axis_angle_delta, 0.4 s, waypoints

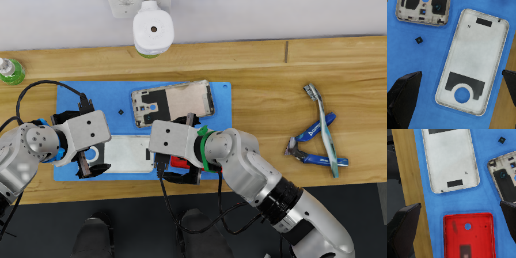R 249 3 59, 6 57 -82, 99 -13 -2, 79. L 260 124 57, 16 -52 -84, -94 -33 2, 80. Camera 144 9 864, 18 -6 -98, 1 -100 6

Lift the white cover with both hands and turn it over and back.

right position: 0.1 3.5 -1.4; rotation: -0.17 -0.01 0.99 8.1; gripper: 7.9
left position: -0.5 2.0 -0.3; rotation: -0.10 -0.12 -0.99 10.8; gripper: 8.0
